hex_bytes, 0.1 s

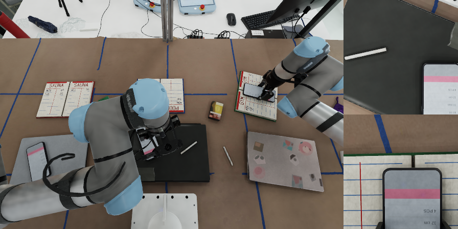R 471 671 374, 0 100 0, -28 0 -96, 78. L -38 550 126, 0 100 -1, -92 0 -38, 87. Camera 691, 1 94 35, 100 -1 0

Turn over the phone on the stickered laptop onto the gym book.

7EE8167598008008000007E489086E800800800000
